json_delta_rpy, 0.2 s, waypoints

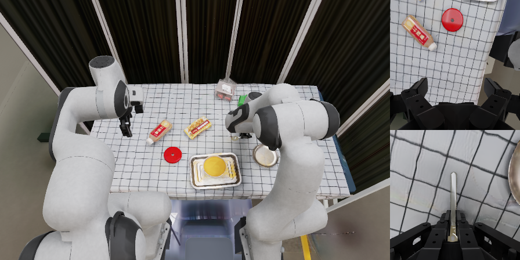R 496 -194 22, -2 0 -100, -94 -35 1, 7. L 320 324 347, -1 1 -100, -98 -21 1, 85. Camera -158 36 1120, 52 3 -85, 6 -100 0

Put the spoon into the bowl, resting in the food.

{"right": {"position": {"x": -0.8, "y": -0.3, "z": 49.9}, "rotation": {"roll": -0.2, "pitch": -0.6, "yaw": -0.1}, "grip": 0.00}, "left": {"position": {"x": -0.1, "y": 0.1, "z": 0.3}}}
